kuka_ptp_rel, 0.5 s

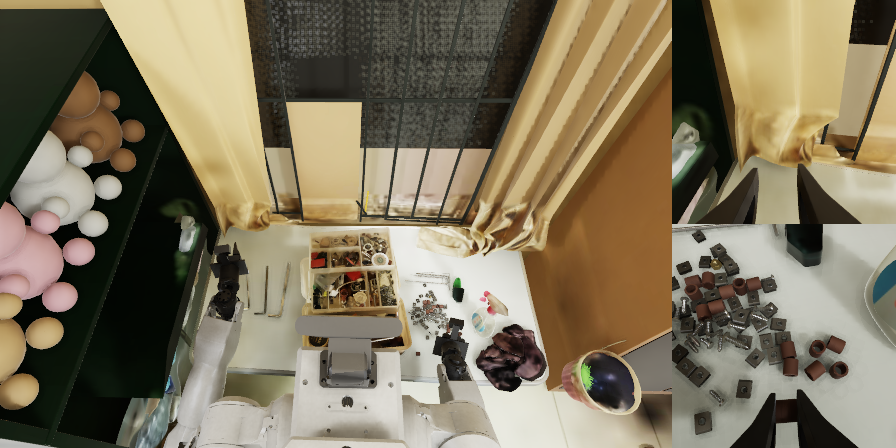R joints 36 -18 -5 123 -33 -37 -23, 372 -346 54, 71 -17 -68, -23 -97 1, 13. L joints -13 29 8 -127 37 31 -23, 555 366 332, 98 14 -16, 14 -99 0, 23. Camera -89 -1 1424, 56 3 -83, 2 -100 -2

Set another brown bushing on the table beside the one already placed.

R: PTP_REL {A1 5.02, A2 -0.20, A3 6.91, A4 1.29, A5 3.51, A6 5.89, A7 -2.64}
R: GRIP(8.0)
L: GRIP(23.9)
